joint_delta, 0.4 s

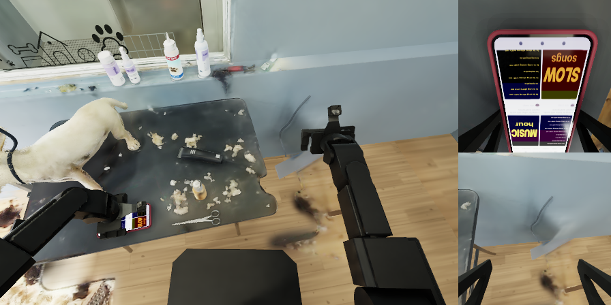R joints -5 8 1 -85 -1 0 35, 598 -259 180, 82 -6 -56, 1 -99 12, 99. L joints 3 -41 -29 71 -8 -54 -32, 354 376 14, -1 -1 -100, -98 -22 1, 82. Torso joints 20. Base. Camera 217 26 709, 50 0 -87, 1 -100 0

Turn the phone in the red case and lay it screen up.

R500500500500500500500501 L493494516536542478449460
